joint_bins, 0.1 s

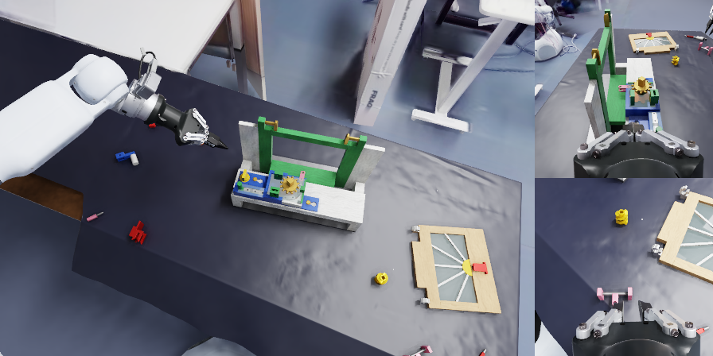R joints 3 -25 -66 116 51 -18 -39, 275 -426 79, 38 33 -87, 65 -76 0, 21. L joints -22 -32 59 -71 -51 8 67, 568 184 208, 10 -78 -62, -99 -13 0, 0. Camera 198 -45 898, 42 14 -90, 31 -95 0

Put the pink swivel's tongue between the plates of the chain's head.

128 129 128 128 128 128 128 62 128 128 128 128 128 128 127 0
